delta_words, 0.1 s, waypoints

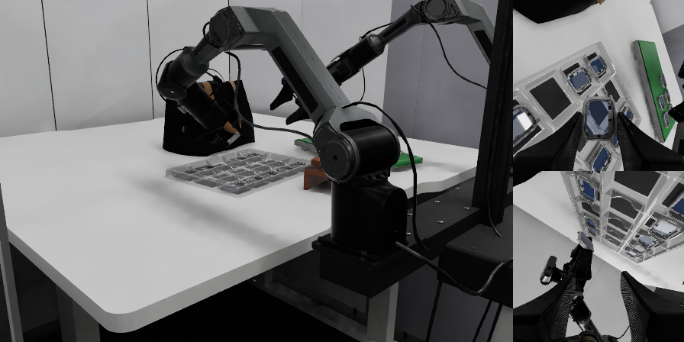R 63 167 1141, -76 49 -43, 65 53 -55, 49. L -58 216 1095, 49 64 60, 75 -66 10, 37. Camera 302, 0 27 96, 100 0 0

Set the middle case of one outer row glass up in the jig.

R left 26 down 5 near 19 tipnear 5 cw 1 tipleft 2 open 1 L right 17 up 27 near 11 tipnear 11 ccw 22 tipright 25 close 6
